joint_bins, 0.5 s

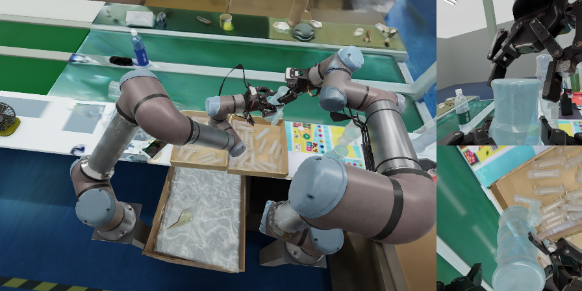R joints 76 -96 110 -116 -61 -73, 530 -246 290, 29 43 -85, -88 47 -6, 87. L joints 36 -46 95 -223 -106 -168, 533 -239 248, 34 -93 -12, -93 -32 -17, 60. Camera -171 -30 1003, 51 3 -86, 11 -99 2

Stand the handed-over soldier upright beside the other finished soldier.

128 128 128 128 128 128 59 128 128 128 128 128 128 60
